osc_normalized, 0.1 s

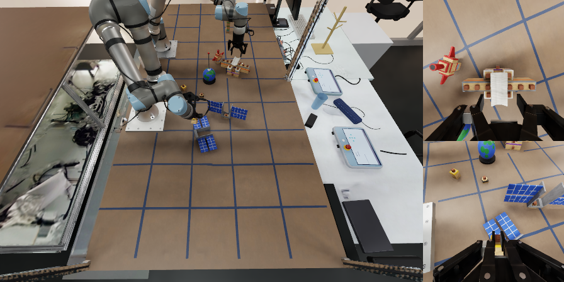R 329 -466 126, 16 48 -86, 96 -28 2, 13. L 615 68 151, 1 1 -100, 92 -38 1, 68. Camera 434 -1131 991, -1 49 -87, 100 -1 -1

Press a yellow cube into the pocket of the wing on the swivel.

[0.027, 0.016, 0.004, 0.027, -0.012, 0.006, 1.00, 0.000, 0.000, 0.000, 0.000, 0.000, 0.000, -0.54]
